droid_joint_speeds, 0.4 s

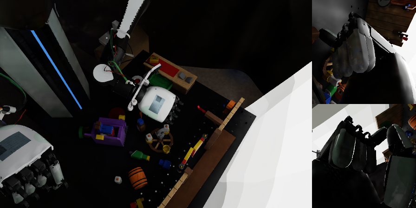R joints -15 -20 29 -116 -33 40, 427 -282 214, 44 30 -85, -89 -2 -46, 0, tips 39 84 66, 39 59 69, 24 75 5, 40 72 -8, 55 71 -20. L joints 27 -101 70 88 85 -16, 453 64 17, 7 14 -99, 99 8 8, 14, tips 19 -91 78, 18 -50 80, 14 -73 18, 31 -74 7, 48 -74 -3. Camera 628 -214 665, -28 38 -88, 80 59 0

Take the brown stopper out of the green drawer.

[0.00, 0.00, 0.00, 0.00, 0.00, 0.00, 1.00, 0.000, 0.000, 0.000, 0.000, 0.000, 0.000, 0.000, 0.000, 0.000, 0.000, 0.000, 0.000, 0.000, 0.000, 0.000, 0.00, 0.00, 0.00, 0.00, 0.00, 0.00, 1.00, 0.000, 0.000, 0.000, 0.000, 0.000, 0.000, 0.000, 0.000, 0.000, 0.000, 0.000, 0.000, 0.000, 0.000, 0.000]
